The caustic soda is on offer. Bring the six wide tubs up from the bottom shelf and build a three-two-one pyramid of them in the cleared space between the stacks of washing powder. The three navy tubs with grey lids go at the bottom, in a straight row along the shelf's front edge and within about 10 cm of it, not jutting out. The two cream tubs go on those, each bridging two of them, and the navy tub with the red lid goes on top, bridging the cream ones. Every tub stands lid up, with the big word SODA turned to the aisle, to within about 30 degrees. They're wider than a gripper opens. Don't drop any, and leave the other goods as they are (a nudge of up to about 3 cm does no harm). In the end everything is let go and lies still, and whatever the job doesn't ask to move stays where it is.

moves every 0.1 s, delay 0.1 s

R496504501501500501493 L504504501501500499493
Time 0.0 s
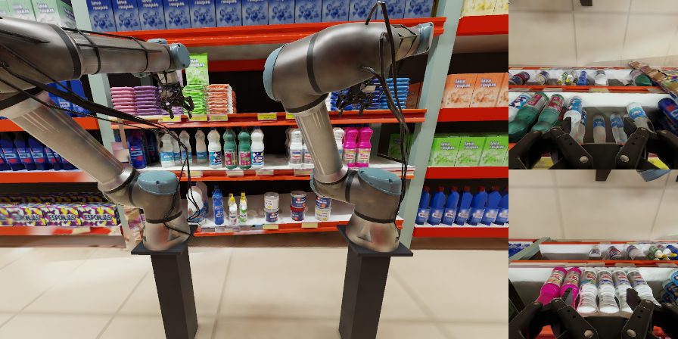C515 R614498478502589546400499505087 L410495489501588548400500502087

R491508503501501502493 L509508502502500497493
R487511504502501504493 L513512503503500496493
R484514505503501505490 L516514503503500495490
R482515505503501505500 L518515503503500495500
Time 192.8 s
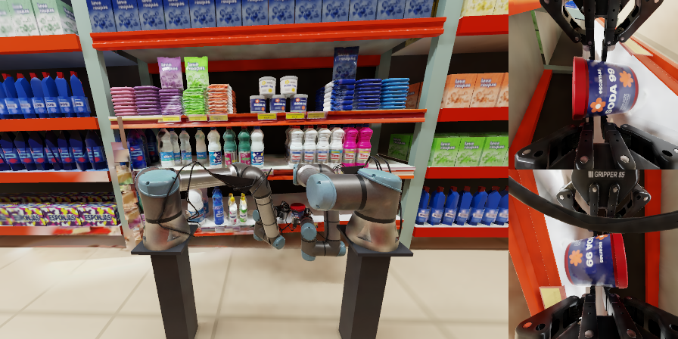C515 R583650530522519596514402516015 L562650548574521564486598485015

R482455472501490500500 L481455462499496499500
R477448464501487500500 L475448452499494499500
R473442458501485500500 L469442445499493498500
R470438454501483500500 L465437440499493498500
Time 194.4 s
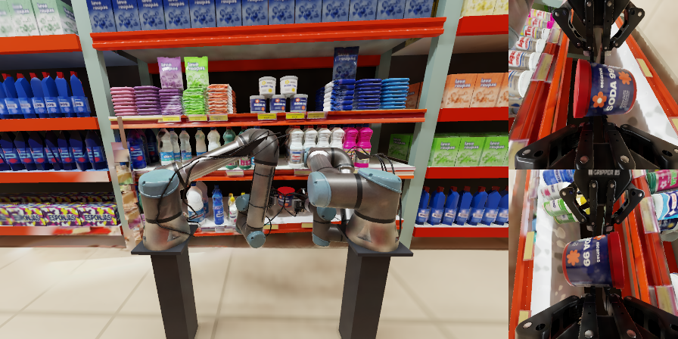C515 R557606501478519596507402521015 L531606509559520578493598480015

R461437503501481500500 L461437486501487498500
R466436505501482499500 L466436489500487498500
R472435506501483499500 L473435492500488498500
R478435506500485500500 L479434493500489499500
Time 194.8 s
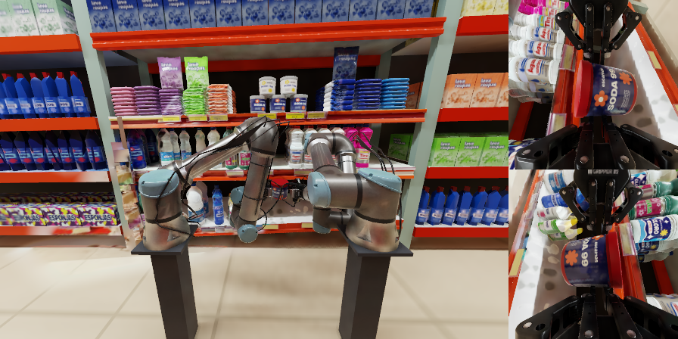C515 R548591502464518591503402521015 L521591505550519584497598480015

R483433505500486500500 L484433494500490499500
R487432505500487500500 L488431494500490499500
R490429504500488500500 L492429494500491499500
R493427503501489500500 L495428494500492499500
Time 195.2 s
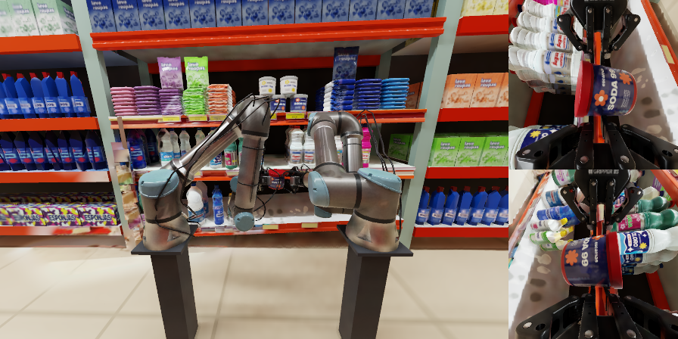C515 R544576504453518586501402521015 L516576504542519589499598480015

R496425502501490500500 L498425494500493499500
R498423501501491500500 L500424494500493499500
R499421500501492500500 L502422495500494499500
R500420499501493500500 L503420495500494499500
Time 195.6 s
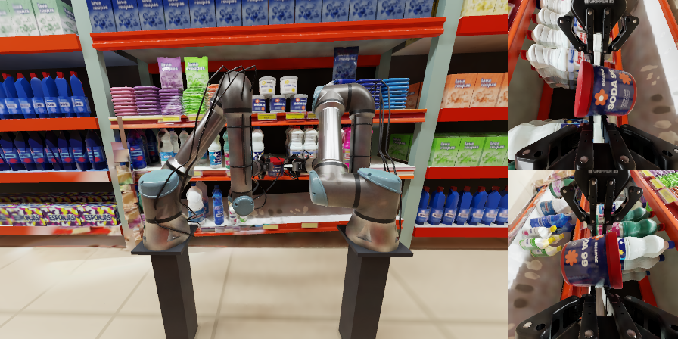C515 R543558505446518582499402521015 L516558503536519591501598480015

R501418499501493500500 L503418495500494499500
R501417499501494500500 L504417495500495500500
R502416499501494500500 L504416496500495500500
R502415499501495500500 L505415496500496499500
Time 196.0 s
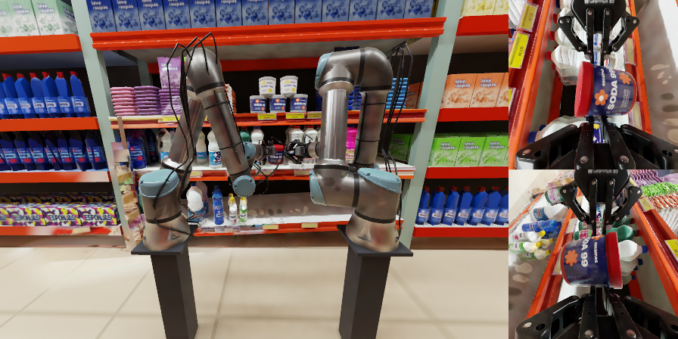C515 R543540506442518579498402521015 L516539502531519593502598480015

R503414499501495500500 L505414497501496499500
R503413499501495500500 L505414497501497499500
R503412498501496500500 L505412497
R503411498500496500500 L505411497500497499500
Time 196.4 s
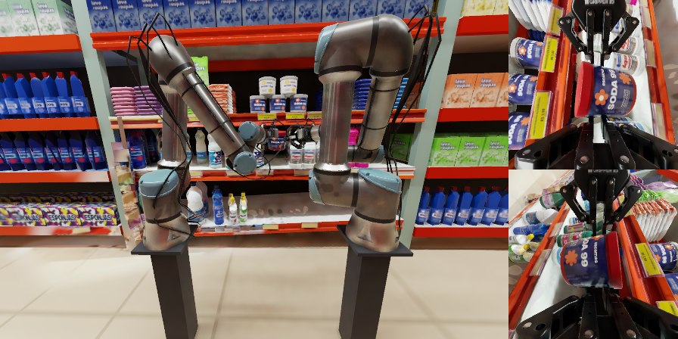C515 R545520506439517577498402520015 L517519502528518594502598480015

R502409498500496500500 L504410497
R501430498 L503431498
R501429497 L503430498
R501426497 L503427498500499500500
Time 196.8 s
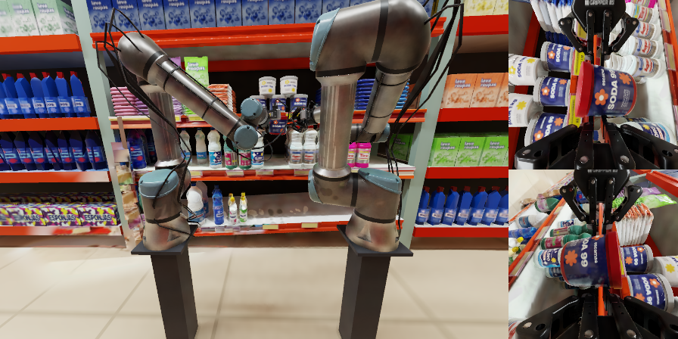C515 R546500507437518575497402521015 L519500501526518595503598480015

R502417498501498499500 L504418498
R502409498 L504410497500498500500
R501428498 L503429498
R501425497501498500500 L503426498
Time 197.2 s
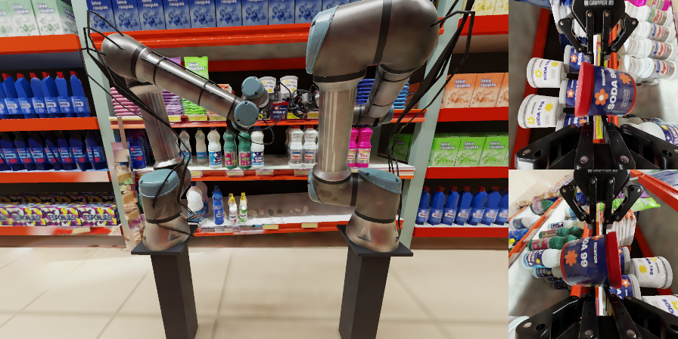C515 R546482507436518575497402521015 L520481501525518595503598481015

R501423497 L502424498
R501415497501497500500 L503416498
R501407497 L503409498499499499500
R500427497 L502428498
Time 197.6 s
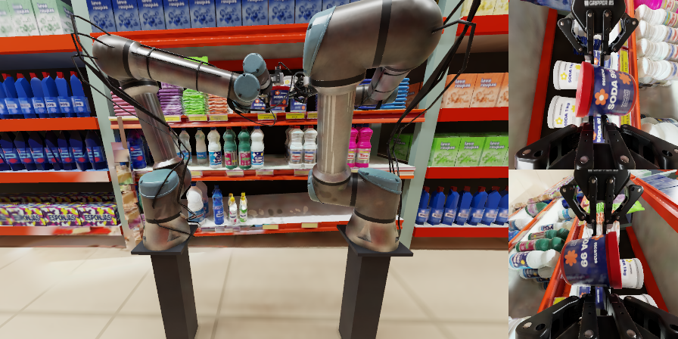C515 R547464507435518574496402520015 L520463501524518595503598481015

R500424497 L502426498
R500424496 L502426498
R500418497 L503420498
R500420497500499500500 L503422498
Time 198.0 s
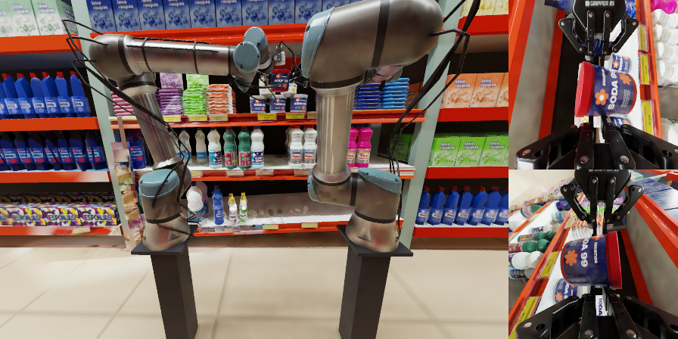C515 R548446507434518573496402520015 L521445501523519596504598480015

R500425497 L503427498
R500438497 L503440498
R499449497 L503452499
R499465497 L502468499
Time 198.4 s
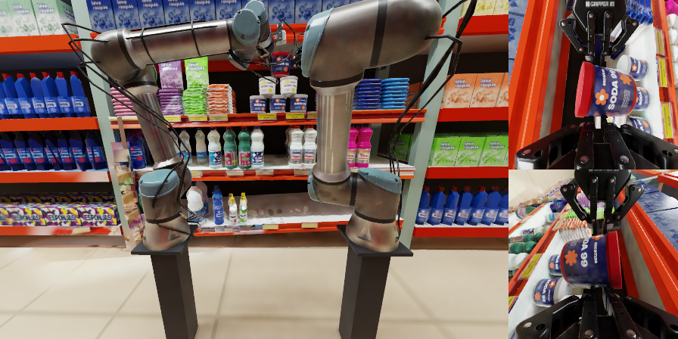C515 R548428507434518573496402521015 L521427500523519596504598480015

R498478497 L502480499
R498487497 L502489499
R498493498 L502495499
R498495498 L502498499
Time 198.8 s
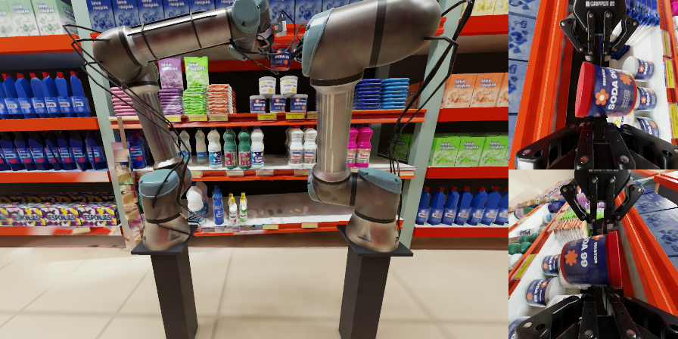C515 R548422507434518573496402521015 L521421500523519596504598480015

R498497498 L502499499
R498497498
R498498497
R498498497
R498498503 L502501505
R498498509500499499500 L502501511499500499500
R498499515 L502502517
R497499519499499499500 L502502521498500499500
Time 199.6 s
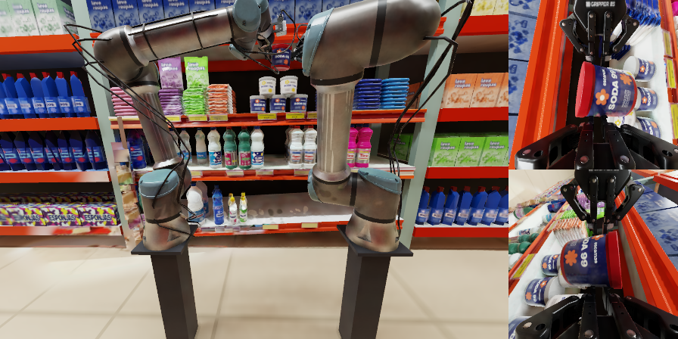C515 R548422508434519573496402521015 L522421502523519596504598480015

R497499521 L502502523
R497499522498499499500 L503502523497500499500
R497499522 L503501524
R497499518 L503501520
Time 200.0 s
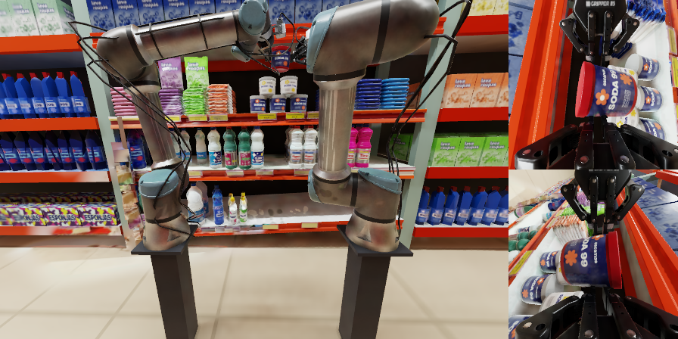C515 R548422513434520573495403523015 L522421507522520595505598478015

R497499518 L503501520
R497498518 L503501521
R497498520499499500500 L503501522498501500500
R497498521 L503501523
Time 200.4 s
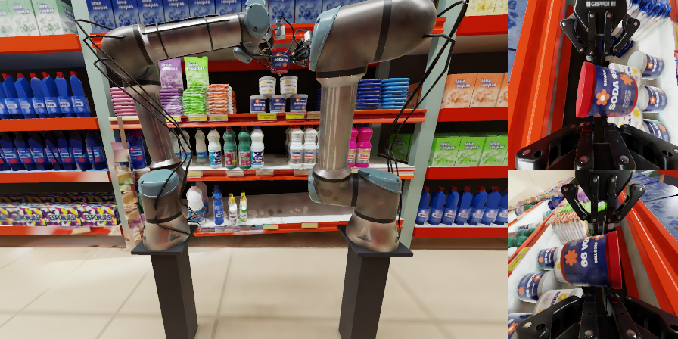C515 R549422519434521572495403524015 L522421512522521595505597477015

R497498521 L504502524
R498498522 L504502524
R498498522 L504502524498501499500
R497498518 L504502520
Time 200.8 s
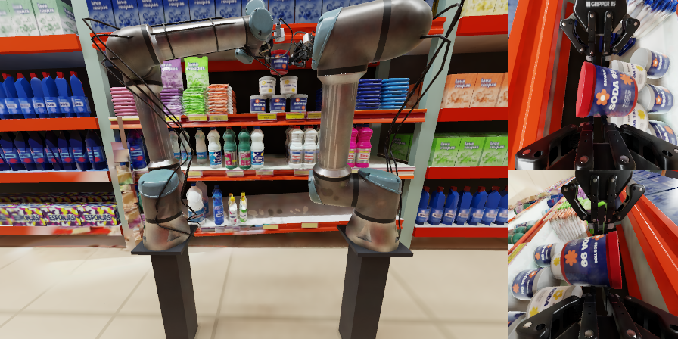C515 R549423524434522572495403525015 L522422518522522595505597476015

R497497518 L504501520
R497497519500499500500 L504501521
R497497520 L504501522
R497497520 L504501522
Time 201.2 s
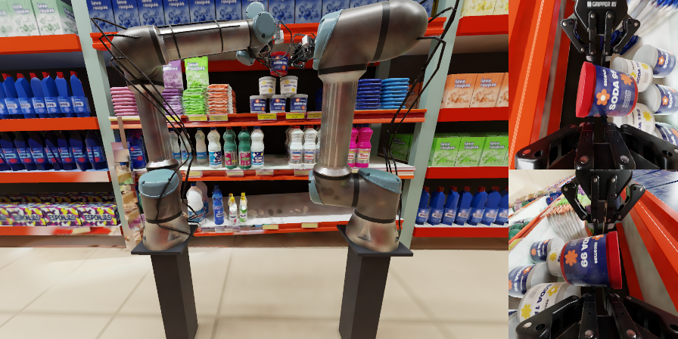C515 R549423530434523572495403526015 L522422523523523595506597475015

R497497520 L504501522
R497497518 L504501520
R497497517 L504501519
R497497515 L504501517
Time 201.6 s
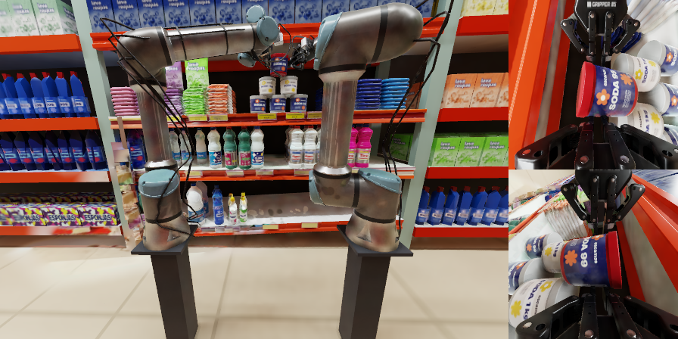C515 R549423535434523572495404526015 L522422529523523595506597475015

R497497513 L504501515
R497497510 L504501512
R497497509 L504501511
R497497508 L504501510
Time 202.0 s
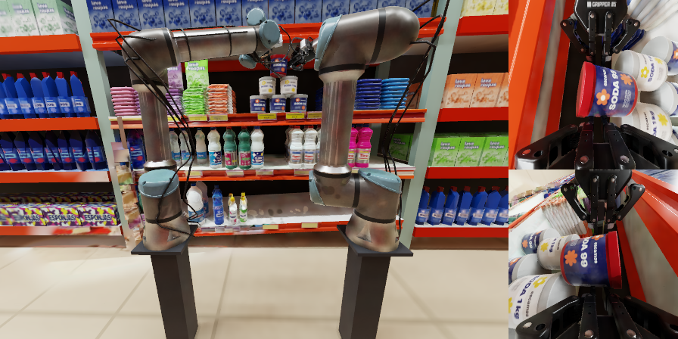C515 R549423539434523572495404526015 L523422533523523595506597475015

R497497507 L503501509
R497497506 L503501509
R496497506 L503501508
R496498505 L503502507
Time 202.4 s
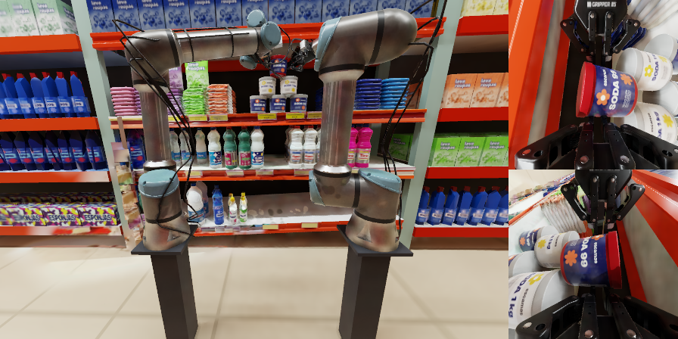C515 R549423542434523572495404526015 L523422535523523595506597475015

R496499504 L503503506
R496500503 L504503505
R497500502 L504504504
R497500501 L504504503
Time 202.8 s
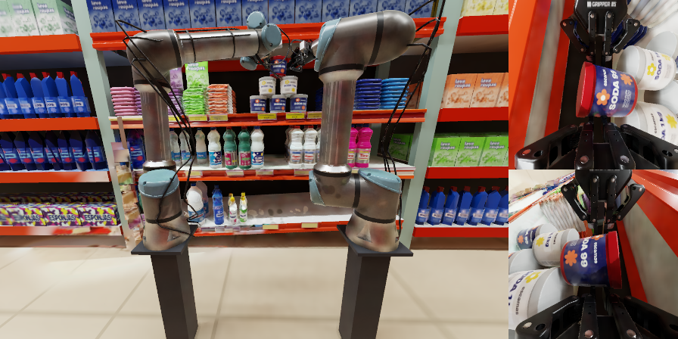C515 R549423543434523572495404526015 L523422537523523595506597475015

R496499500 L504503502
R496500499 L503503501
R496500498 L503504500
R496501498 L503504500
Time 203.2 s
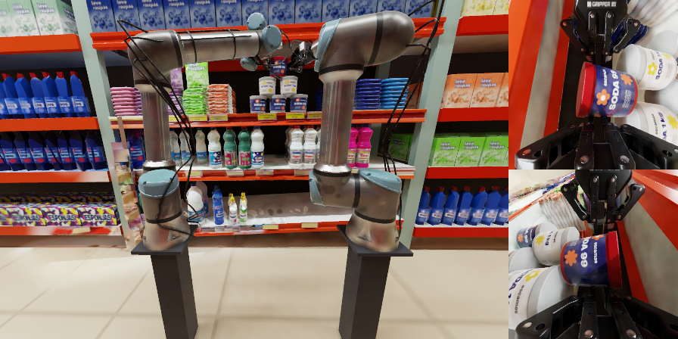C515 R550424544435523572495404526015 L523423538523523595506597475015

R496502498 L503505500
R496502498 L503505500
R496502498 L503505499
R496502497 L503506499
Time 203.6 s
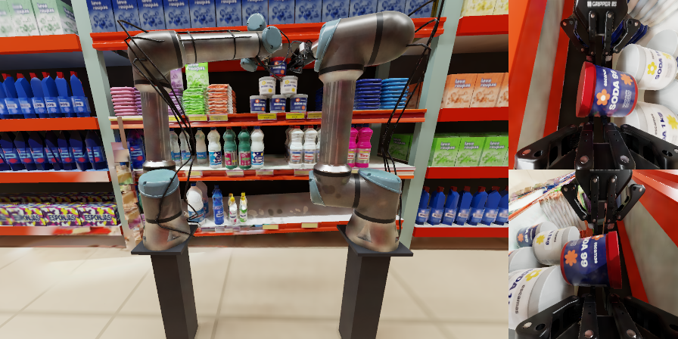C515 R549424544435523572495404526015 L523423538523523595506597475015

R496503497 L504506499
R496503497 L504506499
R497503497 L504506499
R497501497 L504506499
